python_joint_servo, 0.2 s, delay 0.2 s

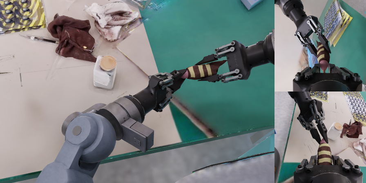R joints -118 -14 73 123 43 -11 -33, 386 -127 185, 24 63 -74, 96 -2 29, 38. L joints 64 -59 -4 -124 39 -11 33, 385 -80 186, 48 -85 -22, -43 -1 -90, 21. Camera 38 199 852, 43 -21 -88, -23 -97 12
right.servo_j([-2.061, -0.246, 1.268, 2.139, 0.753, -0.192, -0.579])
right.gripper.move(0.038)
left.servo_j([1.125, -1.037, -0.068, -2.173, 0.683, -0.184, 0.577])
left.gripper.move(0.021)

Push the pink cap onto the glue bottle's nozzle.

right.servo_j([-2.062, -0.250, 1.270, 2.146, 0.758, -0.175, -0.583])
right.gripper.move(0.000)
left.servo_j([1.160, -1.030, -0.038, -2.162, 0.869, -0.282, 0.426])
left.gripper.move(0.000)
